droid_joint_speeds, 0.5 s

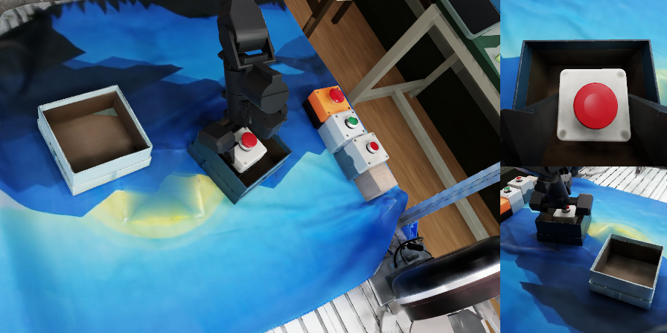R joints 2 133 107 -35 -9 -14, 559 49 66, 47 17 -87, 32 -95 -1, 67. Camera 835 -361 759, -28 48 -83, 42 84 35

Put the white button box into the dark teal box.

[0.00, -0.01, 0.00, 0.01, 0.02, 0.00, 0.00]
